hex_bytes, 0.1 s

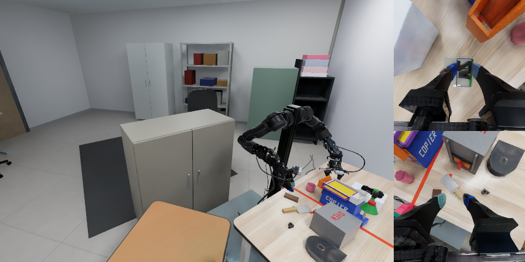R 531 689 826, 58 77 -28, -53 9 -84, 35. L 908 804 1013, -15 90 -41, -94 1 35, 29. Camera 843, 0 39 92, 100 0 0

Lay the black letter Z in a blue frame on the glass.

7F282480A8058007749C9800800800800800800C1A
